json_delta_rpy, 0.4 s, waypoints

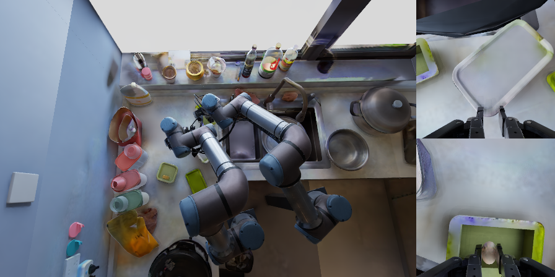R 696 224 66, 12 2 -99, 98 17 12, 23. L 554 381 110, -8 -19 -98, -93 37 1, 24. Camera 238 345 1339, 24 -7 -97, -28 -96 0

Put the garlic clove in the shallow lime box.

{"right": {"position": {"x": -1.1, "y": 0.5, "z": -36.4}, "rotation": {"roll": 0.0, "pitch": 0.1, "yaw": 0.0}, "grip": 0.40}, "left": {"position": {"x": 0.2, "y": 0.0, "z": 0.2}, "grip": 0.28}}
